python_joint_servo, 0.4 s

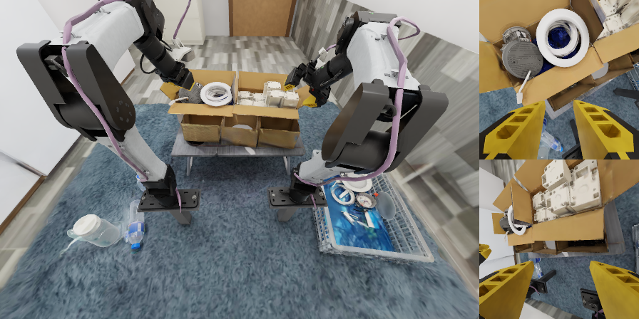R joints -17 67 76 -76 -30 8, 250 -219 508, 48 38 -79, -18 -84 -51, 79. L joints -3 85 91 -73 16 26, 324 172 501, 38 -29 -88, -53 -85 5, 39. Camera -248 -3 799, 61 -3 -79, -3 -100 2
right.servo_j([-0.297, 1.170, 1.334, -1.318, -0.527, 0.141])
right.gripper.move(0.079)
left.servo_j([-0.048, 1.478, 1.592, -1.269, 0.275, 0.447])
left.gripper.move(0.039)

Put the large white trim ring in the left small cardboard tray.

right.servo_j([-0.299, 0.972, 1.031, -1.043, -0.830, 0.522])
right.gripper.move(0.078)
left.servo_j([-0.164, 1.656, 1.650, -1.195, 0.431, 0.690])
left.gripper.move(0.038)
